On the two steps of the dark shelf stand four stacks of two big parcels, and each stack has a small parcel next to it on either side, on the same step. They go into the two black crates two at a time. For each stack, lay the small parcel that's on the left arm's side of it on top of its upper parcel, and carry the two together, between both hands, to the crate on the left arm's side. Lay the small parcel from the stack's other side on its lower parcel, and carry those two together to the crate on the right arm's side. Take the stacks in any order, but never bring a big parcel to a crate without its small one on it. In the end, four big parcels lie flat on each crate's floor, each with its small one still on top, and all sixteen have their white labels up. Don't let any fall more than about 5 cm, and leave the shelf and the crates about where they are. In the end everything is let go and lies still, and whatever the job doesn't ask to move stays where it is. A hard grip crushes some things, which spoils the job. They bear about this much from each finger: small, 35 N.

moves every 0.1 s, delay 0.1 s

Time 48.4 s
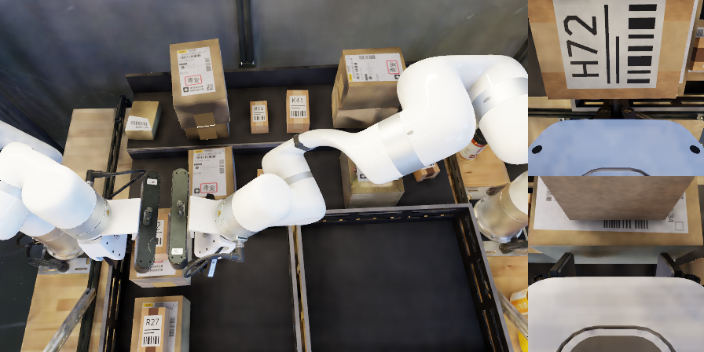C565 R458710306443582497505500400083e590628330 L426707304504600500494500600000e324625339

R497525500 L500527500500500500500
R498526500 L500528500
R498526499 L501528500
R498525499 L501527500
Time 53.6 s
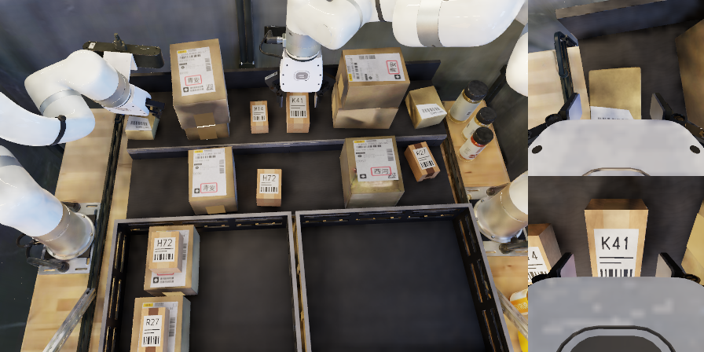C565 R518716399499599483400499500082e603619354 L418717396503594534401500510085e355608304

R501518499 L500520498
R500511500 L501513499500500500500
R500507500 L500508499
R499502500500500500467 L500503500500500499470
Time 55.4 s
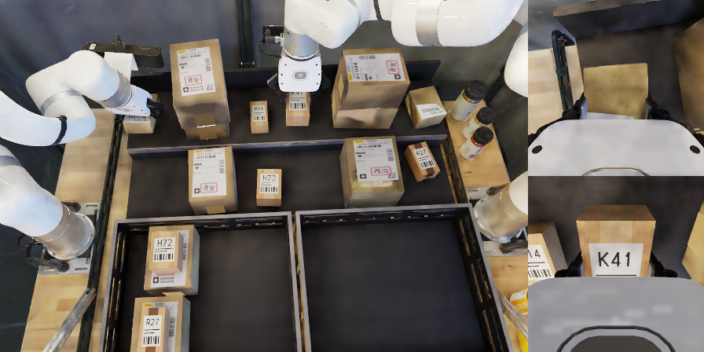C565 R517708399500599484400500498056e604619354 L419709396505594534401501510062e352610302

R496448503501484501500 L503446503
R496449503501475501500 L503446504
R498450501501470501500 L504447503
R502450501501466500500 L505447502501500500500
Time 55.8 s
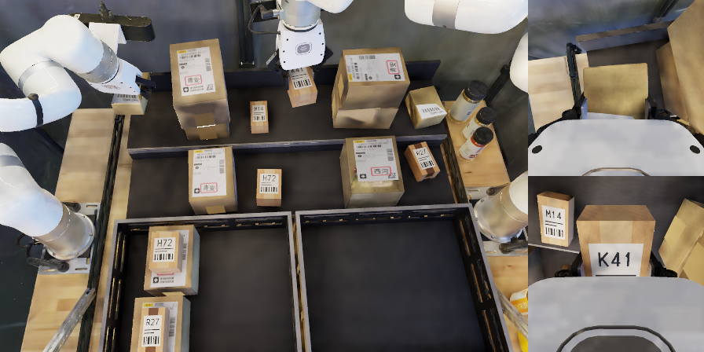C565 R518687400506599485407500463056e605618355 L419689396505594534401501510062e345613298

R516451501501466500500 L517448504501498500500
R531452501500465500500 L529449506501496500500
R547462501499466499500 L542460507501494501500
R556474502499466499500 L552469508500493501500
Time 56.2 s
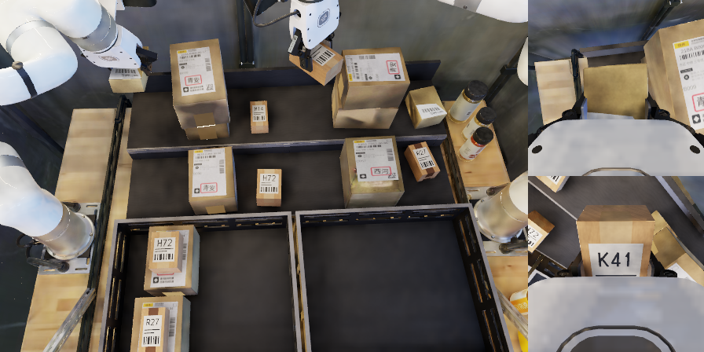C565 R531669401514599491440501420056e612615353 L429670398502594534400501502062e351610303

R561492501499466499500 L555490507499494502500
R561505501499465499500 L556504508500493501500
R552518500499469499500 L549519506500493501500
R542525500499474500500 L542526505500493501500
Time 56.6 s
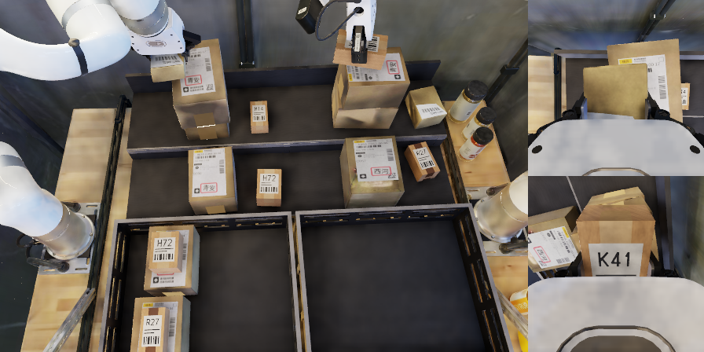C565 R554670403518598499490501401056e628607346 L451670401497594534400500490062e366604314

R527520500499483500500 L526521503500495500500
R513511501500492501500 L514512502500497499500
R504505501500497501500 L505503501
R502502500 L502501500
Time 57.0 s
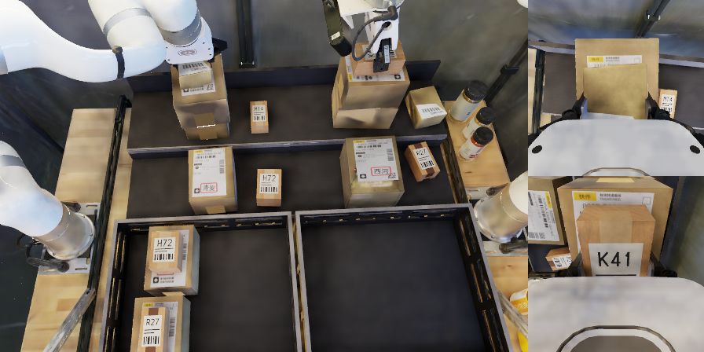C565 R561675403517599502507500400056e636604341 L458675402495594533401501484062e373602319

hold
hold
R500500500500500500522 L501500500500500500522
R500500500500500500522 L502500500500500500522
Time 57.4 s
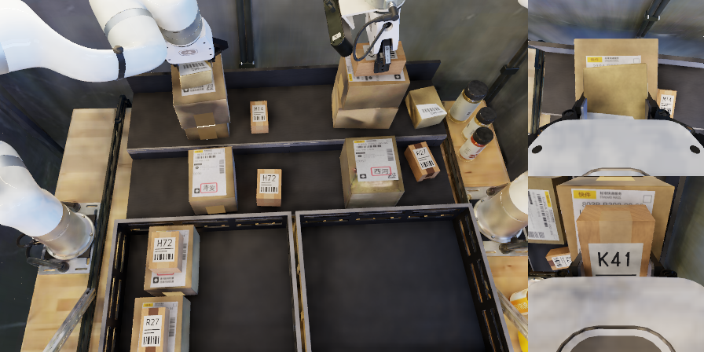C565 R561675403517599502507500400060e636604341 L458676402495594533401501484067e373602319

R501499500500500500517 L502495500500500500517
R502497500500500500505 L502490501
R507491500500501503500 L502475501501502499500
R511487501500501505500 L501464500501503499500
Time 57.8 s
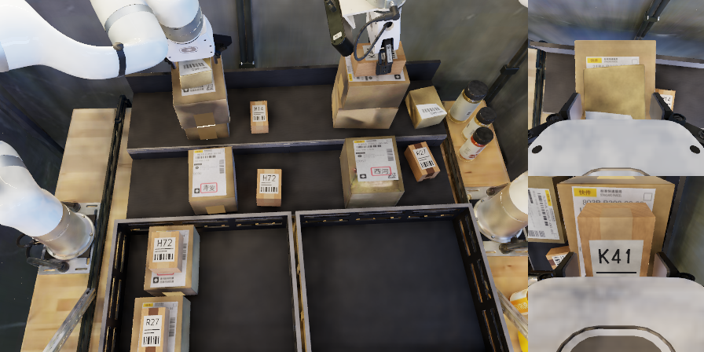C565 R562674403516599501507500400077e638604340 L458672402495594533401500486084e373602319

R519482502499501508500 L505466500501511499460
R524481501499501509500 L509475499501519499460
R530484502500501510500 L525488499501524499460
R532489500499501510500 L541496501502530499460
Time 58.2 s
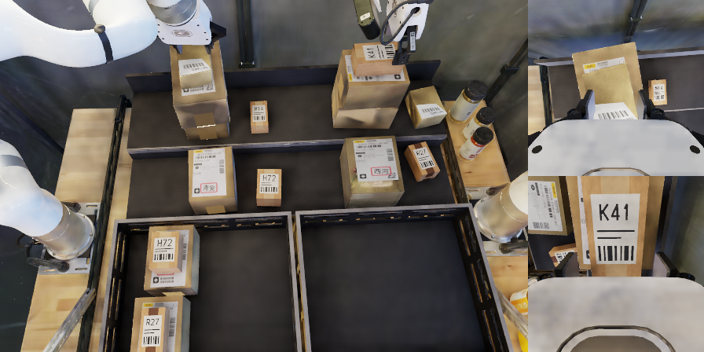C565 R570667404503600500507500400077e648604334 L464661401505594535401501513043e373603320

R532494501499501510471 L554502501502531499460
R529498501500501511471 L560501502501531498470
R523502499499501510479 L564500502501532498488
R517504499498500510495 L564500503502531497500
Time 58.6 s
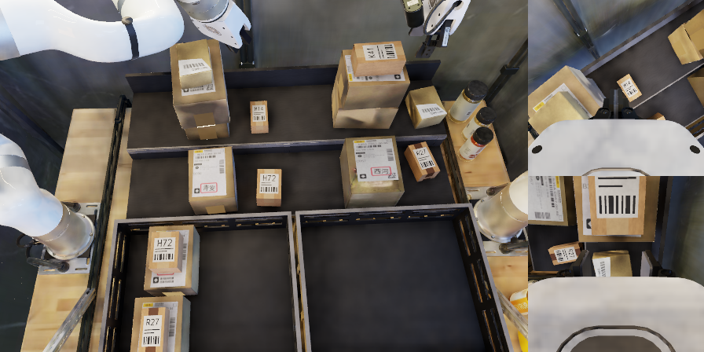C565 R582666404487599499506500400049e660606326 L489661401524592529420502560000e382603327

R510510499499500510500 L565502502502531497500
R507514499499501510500 L565503502502531498500
R503518498499500508500 L565514502501532498500
R501519500499500507500 L566524501501532497500
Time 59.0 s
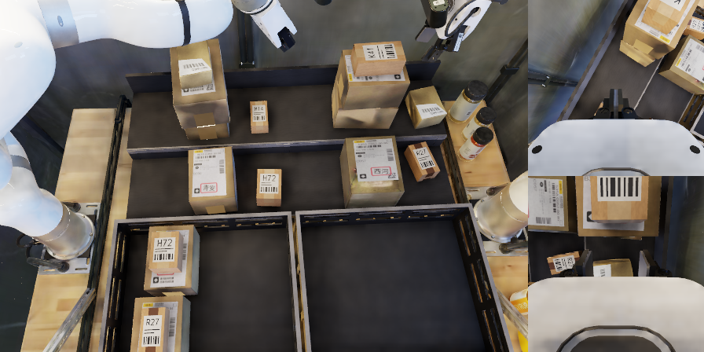C565 R584671405473596498506500400049e667608322 L517662401540590516459502591000e398608337

R500516500500500505500 L555533501501526498500
R501513500500501503500 L547534500501522499500
R500508500 L530523500501514500500
R500504500 L516514500500507500500
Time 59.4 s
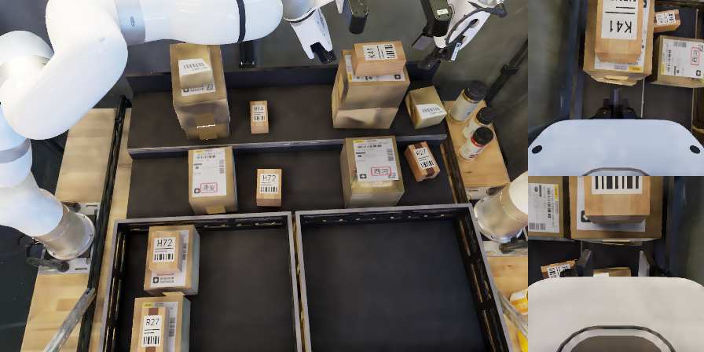C565 R584676405468595498506500400049e669609320 L535675401544590504490501600000e412616346

L506503500501503499500
hold
hold
hold
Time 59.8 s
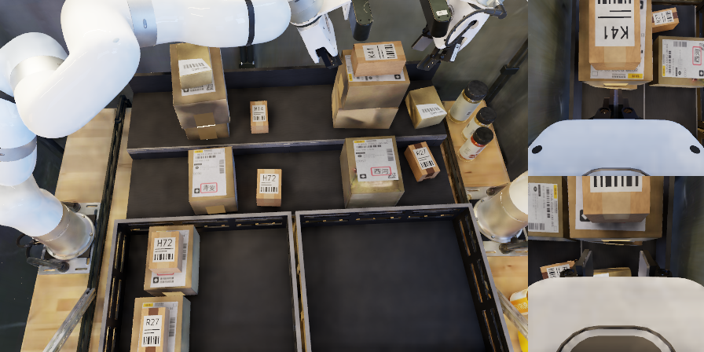C565 R584676405468595498506500400049e669609320 L537676402545589503493500600000e414619348

hold
R501506499 L500505499
R501511498 L499511499499500501500
R501518498 L499520498
R500522499 L500525500
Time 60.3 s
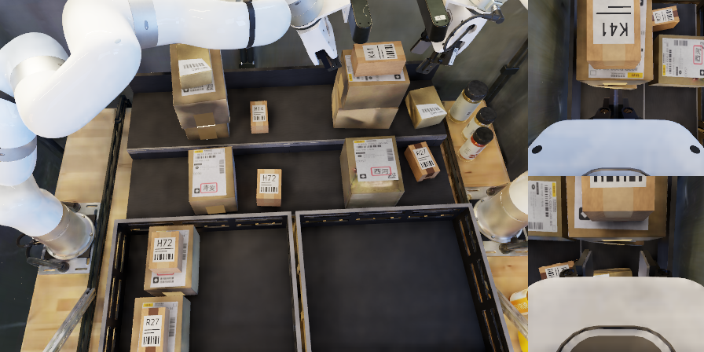C565 R584680405467595498506500400049e668609321 L537679402545589503493500600000e415619348

R499521499 L501524500
R498517499 L503520500500501500500
R496510500 L505512501
R494506500 L505507500
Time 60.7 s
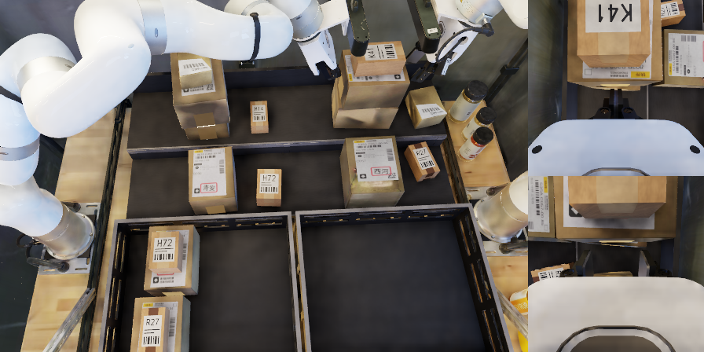C565 R583687405468595498506500400049e667608322 L538687402545590502494500600000e416620349

R494502500 L506502501
R495500500501499500500 L506500501
R495497500 L505497500
R496496500 L504495498501500499500
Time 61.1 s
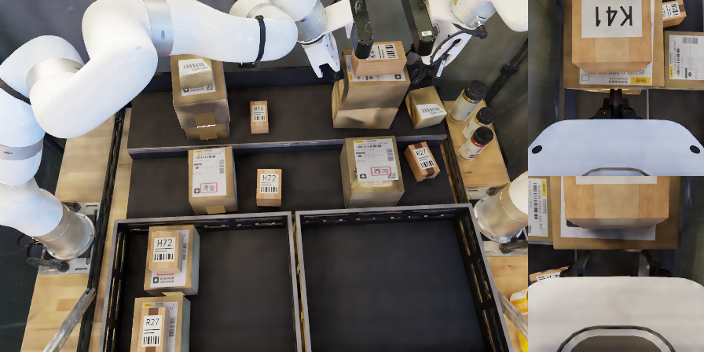C565 R581687405468595498506500400049e666608323 L540688402544590502494501600000e418622349

R496492500 L505490498
R495488499501499501500 L505486497
R495488499 L505485497
R496489498 L505487496
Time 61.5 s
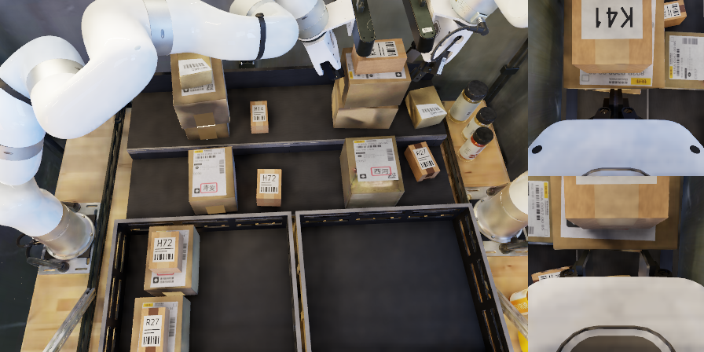C565 R581685405468595498506500400049e666608322 L540686402544590503493500600000e418622349

R496493498 L505490496
R496495499 L505493497
R496497499 L505494497
R496497499 L505494497
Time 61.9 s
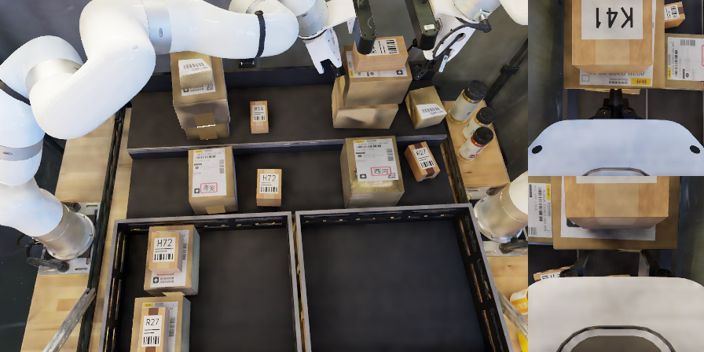C565 R581684405468595498506500400049e667608322 L540685402544590503493500600000e417621349

R496497499 L505494497
R496497499 L505495497
R496498499 L505495497
R496498499 L505495497
R496494498 L503492495
R495491496 L501489494
R491492488 L496490486
R488495481501498500500 L493493479499501499500
R482497471 L487496468499502500500
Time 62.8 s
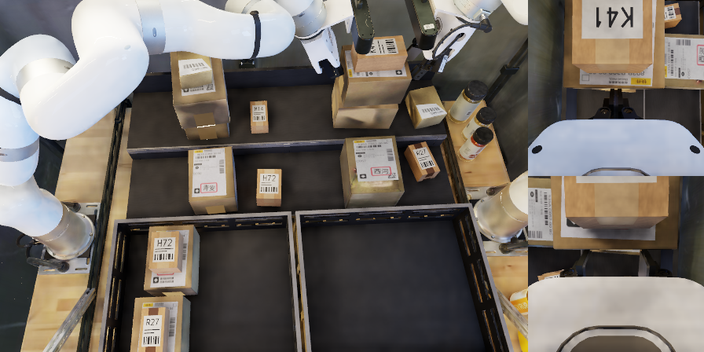C565 R578681401468595498506501400049e668609320 L537682398544590502494500600000e414618346

R478498464 L483496462
R476498459 L481496458501501501500
R476497458 L480495458
R476497458 L480495458501501501500
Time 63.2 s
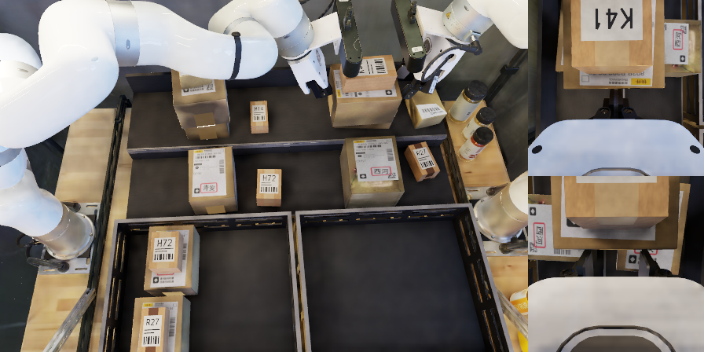C565 R570681385468595498506500400049e671611317 L529683382543590503494500600000e405611338

R476497458 L480494459
R475498458 L480495459500501501500
R475498458 L480495459500501502500
R476498458501498499500 L481494459
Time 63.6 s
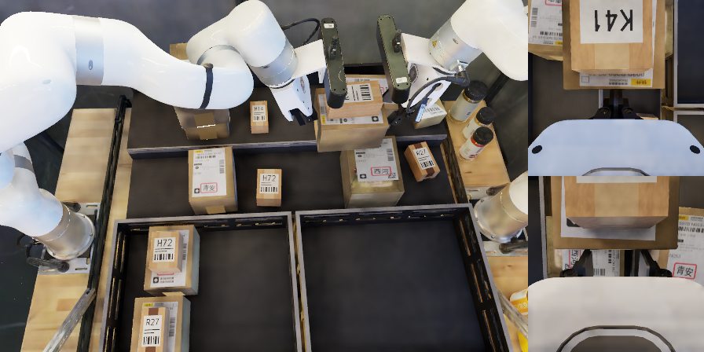C565 R561681368468595498506500400049e673612316 L520682366539592502494500600000e395606331

R476497458 L481494460501501501500
R475497458 L480494460
R475497457 L480494460500501501500
R475497457 L480494460500501502500
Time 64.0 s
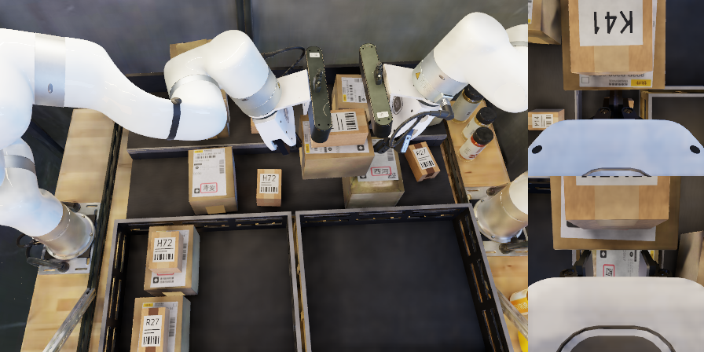C565 R552681351469595498506500400049e671611316 L511682349536593502495500600000e385603325

R475497457501498500500 L481494460
R475497458 L481495460501501501500
R474497457 L480495460501501501500
R475497457501499500500 L481495460500501501500
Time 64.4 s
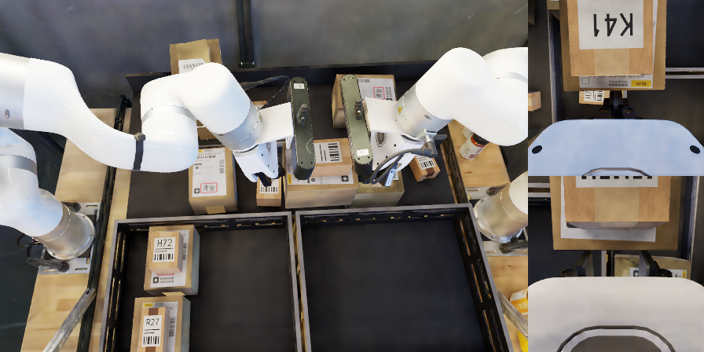C565 R543681335470595498506500400049e666609317 L502682332532595502495500600000e376603320

R475496457 L481494460500501501500
R474496458 L481495460500501501500
R474496458 L481495461500501501500
R474496457500498500500 L482495461500501501500
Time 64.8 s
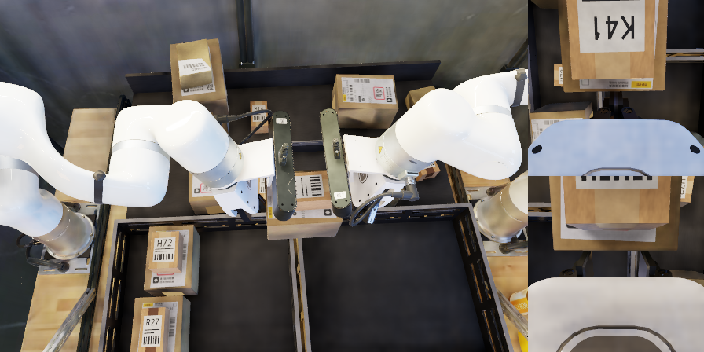C565 R534681318471596499506501400049e657607319 L492681315528596501495500600000e369603317

R474496457 L481495460500500501500
R474496457 L481495460500500501500
R474496457 L482495461500501501500
R474498458499498500500 L482498462500501501500
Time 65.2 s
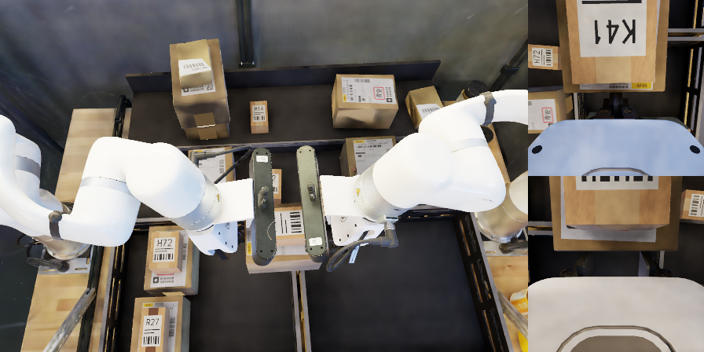C565 R524681301472596500506502400049e644605324 L483681298524597501495500600000e363604315

R475499459 L481500462500501502500
R475506460 L482506464
R476512460 L483512465500501501500
R477519461 L482518466500501502500
